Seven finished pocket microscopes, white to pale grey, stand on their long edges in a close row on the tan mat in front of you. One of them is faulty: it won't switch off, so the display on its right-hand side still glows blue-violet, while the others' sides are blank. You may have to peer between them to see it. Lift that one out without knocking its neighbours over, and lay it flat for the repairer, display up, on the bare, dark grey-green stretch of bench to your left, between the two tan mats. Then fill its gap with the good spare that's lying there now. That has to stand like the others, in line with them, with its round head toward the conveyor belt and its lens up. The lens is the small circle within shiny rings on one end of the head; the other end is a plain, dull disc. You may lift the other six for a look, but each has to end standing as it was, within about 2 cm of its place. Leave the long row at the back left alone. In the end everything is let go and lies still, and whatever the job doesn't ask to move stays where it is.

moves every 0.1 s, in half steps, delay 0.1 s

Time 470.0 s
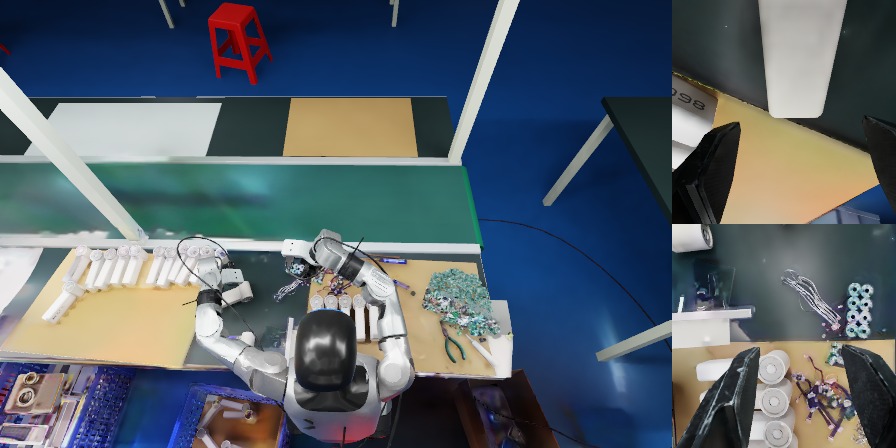C557 R473738367454589500511505599046e523701338 L402772360483598492537499407067e422720319

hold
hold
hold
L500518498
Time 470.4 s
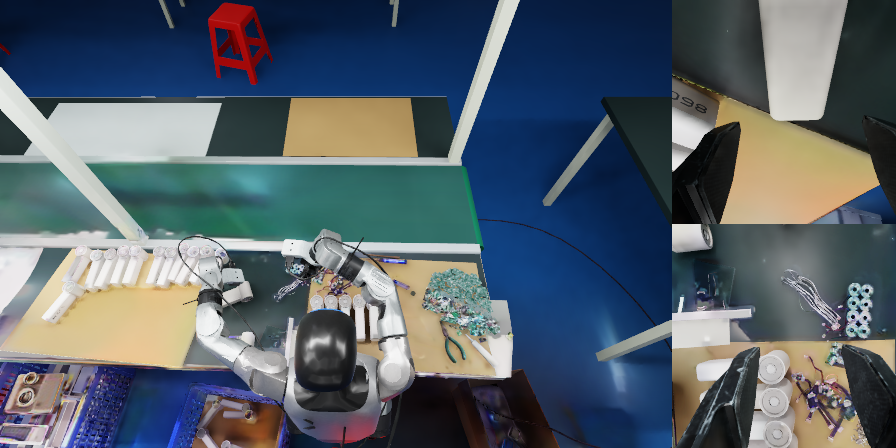C557 R473738367454589500511505599046e523701338 L402772360482598492537499407067e422720320

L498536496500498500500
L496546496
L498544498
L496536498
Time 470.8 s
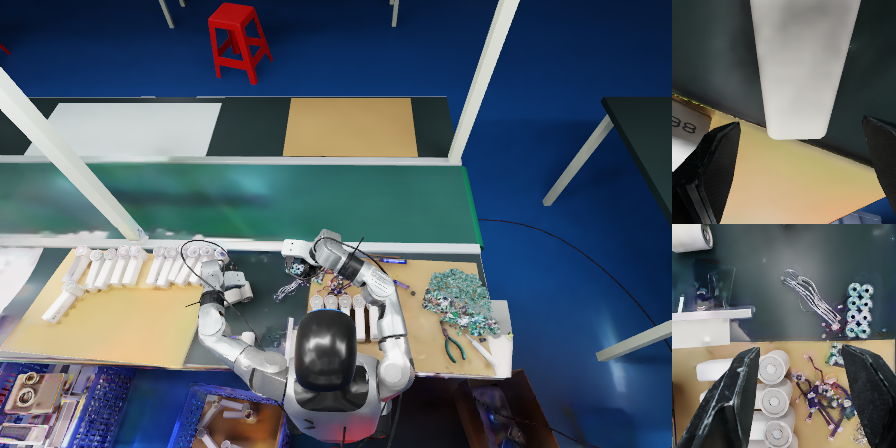C557 R473738367454589500511505599046e523701338 L402778360482598492537499407067e423722320

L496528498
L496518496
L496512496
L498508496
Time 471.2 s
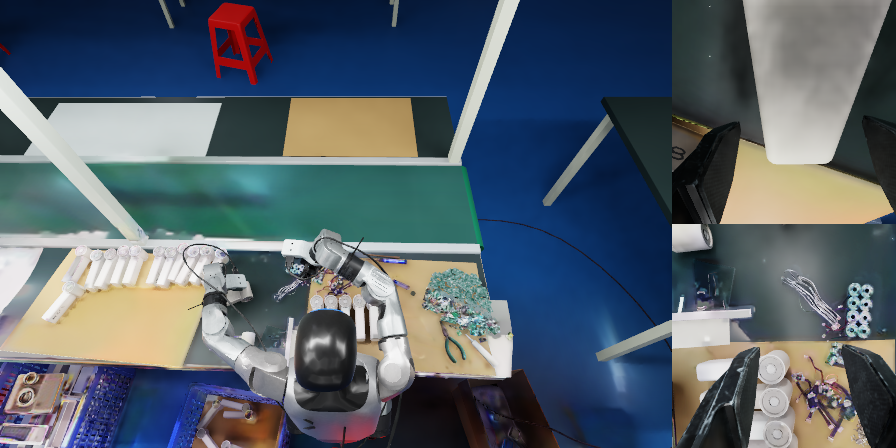C557 R473738367454589500511505599046e523701338 L402782360482598492537499407067e424725321

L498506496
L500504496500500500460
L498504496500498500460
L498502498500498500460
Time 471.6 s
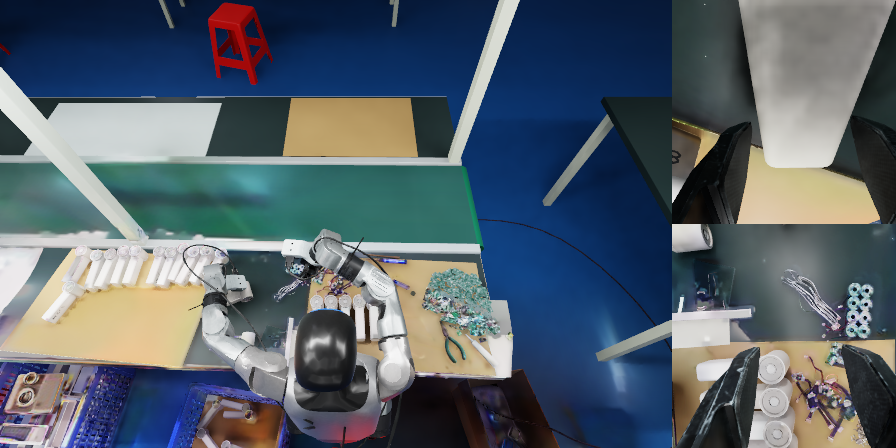C557 R473738367454589500511505599046e523701338 L402783360482598492538499407043e424725321

L498500498500498502460
L500500500500500500460
L500500500500500500460
hold
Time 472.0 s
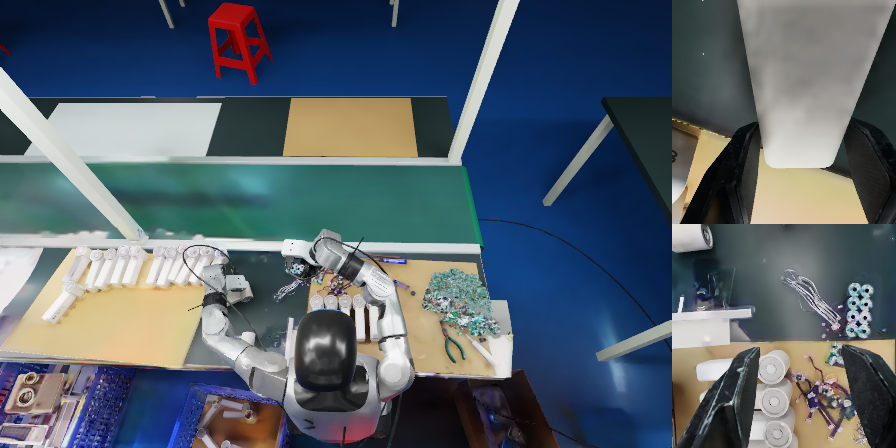C557 R473738367454589500511505599046e523701338 L402783360482598492538499408043e424724321

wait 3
R500498494516480493500 L500478500
R503494486535458486500 L500454500
R503494482547442481500 L500424500
R503494478551438479500 L502406504
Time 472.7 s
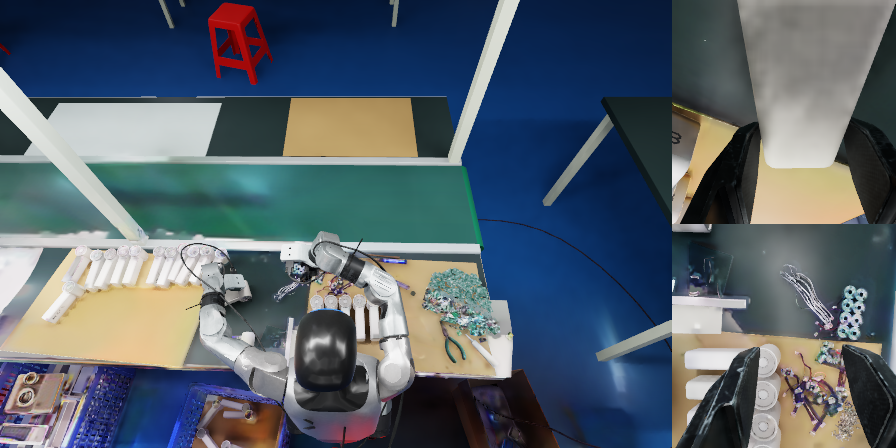C557 R473737365459591506492490599046e526700338 L401777359482598491538499407043e422721319

R501496478551438479500 L520406495511494487490
R501496478551438481500 L539414485522488475490
R501496478551438481500 L582442475527482456490
R501494478551438483500 L618464476530478440490
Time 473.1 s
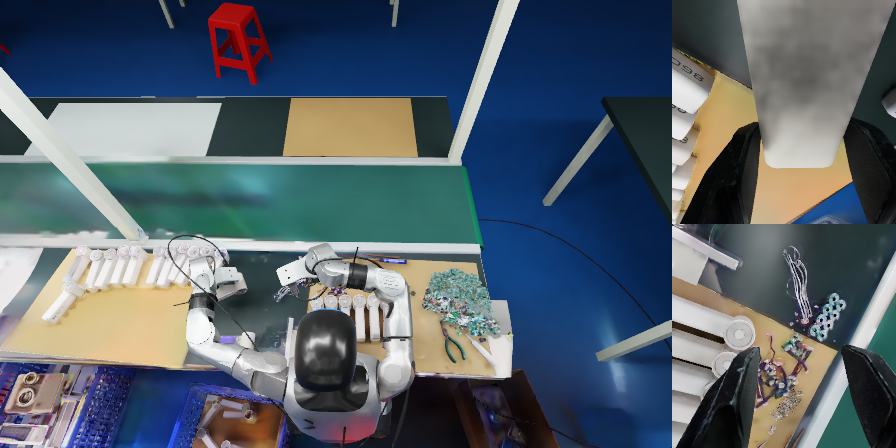C557 R474735361465592519454466582046e531697337 L405762356493600498545502411043e418714312

R501496478553438483500 L644480479521474431490
R499496478551438483500 L651478484511470429490
R499498478551436483500 L655478488497472428490
R499500480551436483500 L647480484485472429490
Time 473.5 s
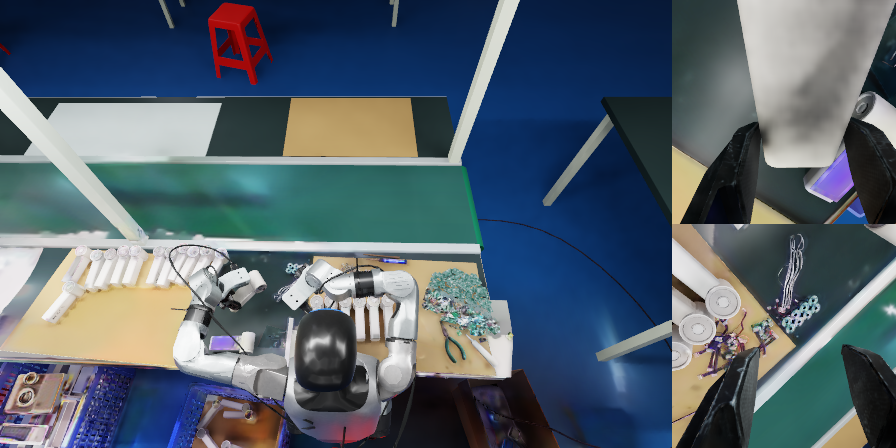C557 R475734357465587534425452545046e535693336 L430760351533594507557486419043e416711305

R499502480551438483500 L643478485474476432490
R497504480551438483500 L641476485468480434490e506524530
R497504484543448487500e518504497 L625474488468484442490e510528535
R499504488535456490500e516508499 L613474487467488448490
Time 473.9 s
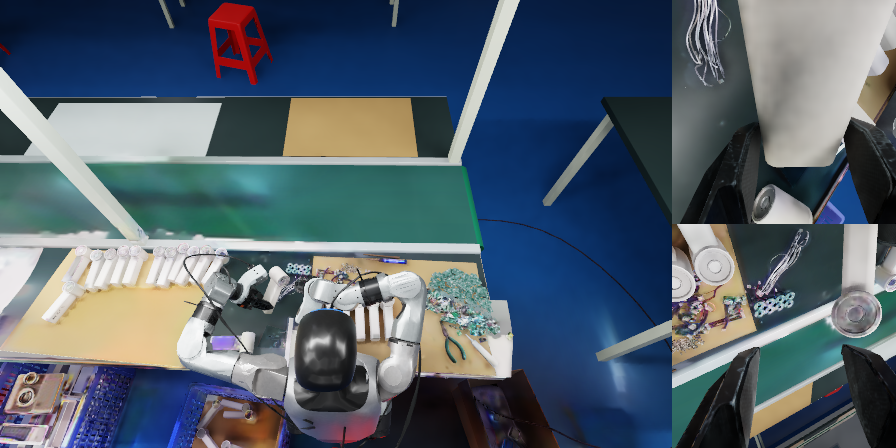C557 R476735353459580545411454501046e539691335 L454757350566575499555452432043e417715308

R498502494520474495500 L591480488471492458490
R498502498510488499500 L575474495476492466490
R496502500 L550476499484494475490
R496500502 L538476501489496481490
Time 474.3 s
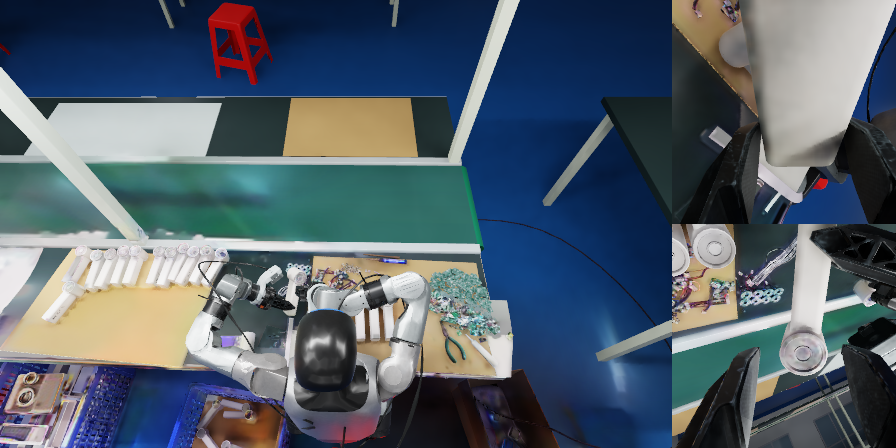C557 R476735352456577547411457487046e540691335 L468755347580560491545431444043e419720313

R496500502 L520482501497498488490
R496500502 L514484503501500492490
L508486503502502494490
L506488502
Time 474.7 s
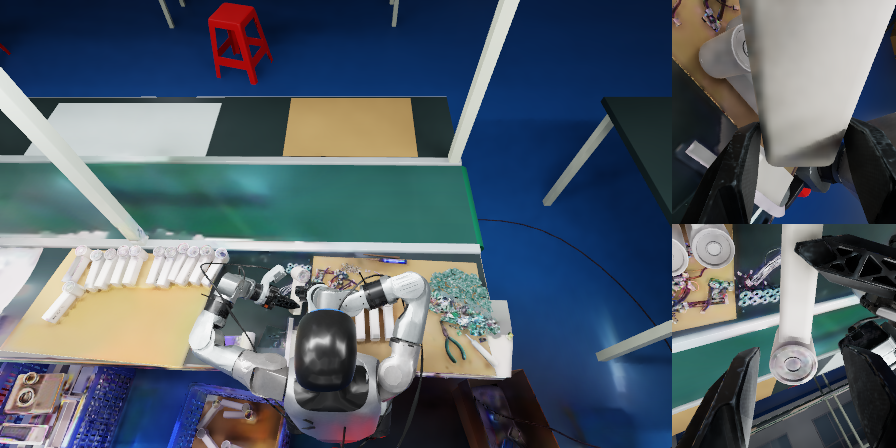C557 R476735352456576547411457487046e540691335 L470754348582557491544428447043e419721314

L506488502
L506490502
L504492502
L502494500
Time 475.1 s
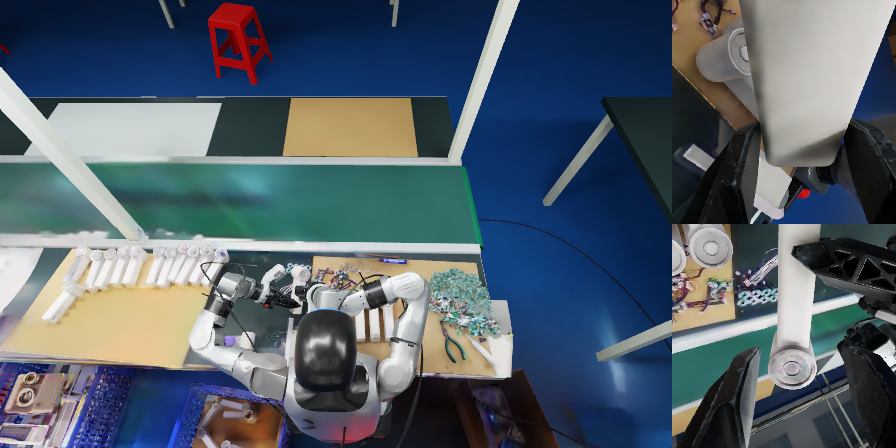C557 R475735352456576547411456487046e540692335 L470753348582556491543428446043e419721314

L502496500
hold
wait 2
R493516512500502502500
R484534525500502506500
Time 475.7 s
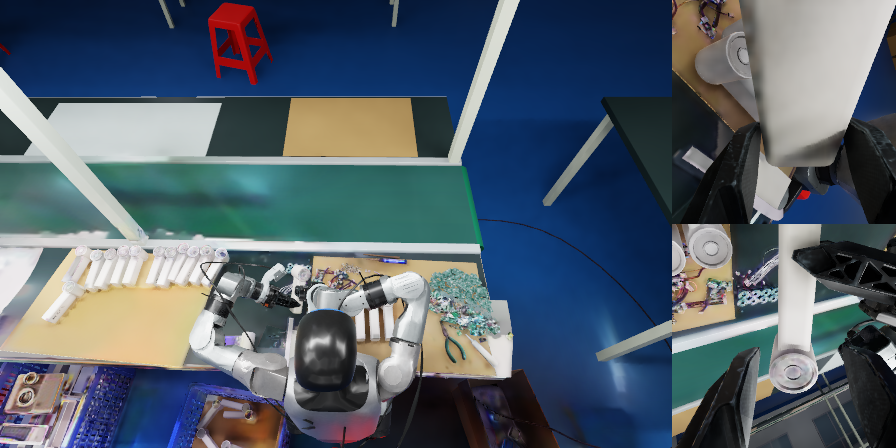C557 R475736352455576547411456487046e539693335 L470753348583556491543428446043e419721314

R482544531
R482542533
R484530525
R489524519
